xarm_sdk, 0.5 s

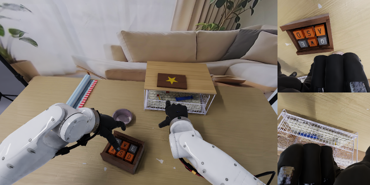R 516 -176 116, 35 25 -90, -90 36 -25, 98, tips -45 -84 211, -28 -215 210, -20 -127 106, -7 -125 94, 13 -116 90. L 378 90 155, -42 -33 -85, 90 -8 -42, 92, tips -61 96 206, -43 219 206, -19 130 105, -5 129 94, 12 123 88. Camera 93 -24 719, 70 1 -72, 1 -100 -1
right.set_servo_cartesian([515.9, -175.6, 116.4, -164.3, 20.8, -106.3])
right.set_gripper_position(850)
right.move_thumb(-44.9, -84.3, 211.2)
right.move_index(-28.3, -214.9, 209.9)
right.move_middle(-20.3, -127.4, 106.3)
right.move_ring(-6.7, -125.3, 94.4)
right.move_little(13.5, -116.0, 89.8)
left.set_servo_cartesian([378.0, 90.0, 155.0, -153.7, 19.3, 94.5])
left.set_gripper_position(850)
left.move_thumb(-60.8, 96.1, 205.5)
left.move_index(-43.1, 219.2, 206.4)
left.move_middle(-19.2, 130.0, 105.5)
left.move_ring(-4.6, 128.6, 94.2)
left.move_little(12.0, 122.7, 87.7)

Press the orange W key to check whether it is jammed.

right.set_servo_cartesian([519.3, -184.5, 112.8, -163.2, 16.0, -106.3])
left.set_servo_cartesian([362.7, 87.8, 150.4, -149.3, 8.6, 88.6])
